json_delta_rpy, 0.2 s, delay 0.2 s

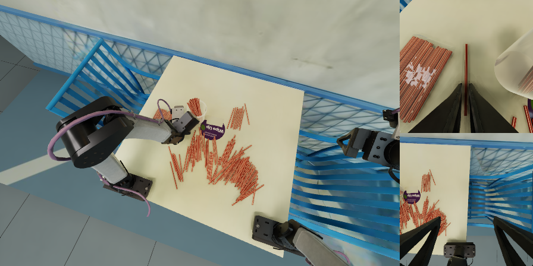R 275 -356 317, 46 -1 -89, 0 -100 1, 90. L 324 203 14, 58 25 -77, 38 -92 -1, 11. Camera 40 12 699, 36 11 -93, 29 -96 0

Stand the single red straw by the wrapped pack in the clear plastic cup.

{"left": {"position": {"x": -0.2, "y": 0.3, "z": 0.0}, "rotation": {"roll": 0.2, "pitch": 0.0, "yaw": 0.0}, "grip": 0.00}}
